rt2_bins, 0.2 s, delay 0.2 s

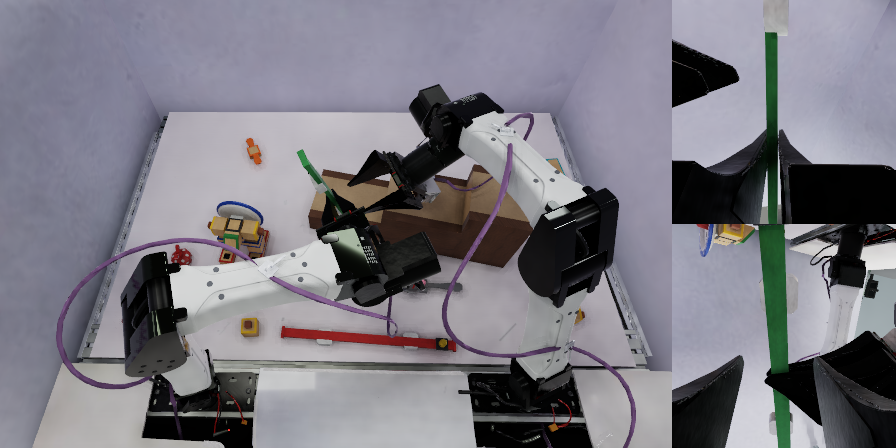R 299 -1 239, -24 76 -60, -90 -40 -14, 56. L 269 49 271, 89 21 -40, -34 89 -29, 7. Camera -110 32 836, 51 2 -86, 1 -100 -2

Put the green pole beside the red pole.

0 127 133 124 128 128 129 78 128 128 128 128 128 128 255
